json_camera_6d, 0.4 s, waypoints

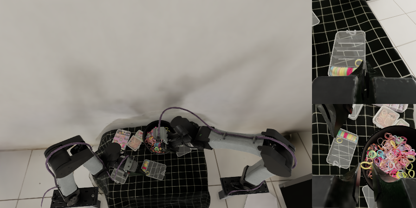R 30 207 909, -77 35 53, -2 -85 53, 22. L -59 339 931, 93 36 4, -29 81 -52, 1. Camera 993, -2 -54 -84
{"right": {"position": [0.030, 0.207, 0.909], "rotation": [-0.638, -0.394, -0.662, -0.023, -0.849, 0.528], "gripper": 0.022}, "left": {"position": [-0.059, 0.339, 0.931], "rotation": [0.221, -0.470, -0.855, -0.289, 0.805, -0.518], "gripper": 0.001}}

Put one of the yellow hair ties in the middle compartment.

{"right": {"position": [-0.011, 0.252, 0.866], "rotation": [-0.483, -0.426, -0.765, -0.055, -0.857, 0.513], "gripper": 0.011}, "left": {"position": [-0.059, 0.339, 0.932], "rotation": [0.224, -0.473, -0.852, -0.281, 0.806, -0.521], "gripper": 0.000}}
